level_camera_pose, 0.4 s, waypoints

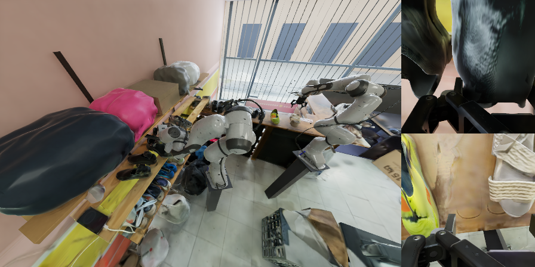R 1186 752 1252, 0 100 0, 87 0 -49, 89. L -367 663 614, -64 65 40, -42 14 -90, 77. Camera 968, 0 69 73, 100 0 0
R796688563500600500587500451089 L408666403436565540458514410077

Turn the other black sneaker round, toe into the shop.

L409666404436565540458514410089
